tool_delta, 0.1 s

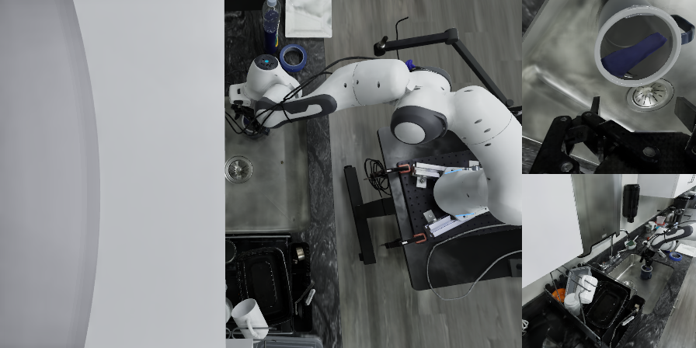R -77 1216 403, -24 94 -26, 72 -1 -69, 88. Camera 1205, -1 98 18, 100 1 0

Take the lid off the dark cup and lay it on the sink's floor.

R505497516500500500501
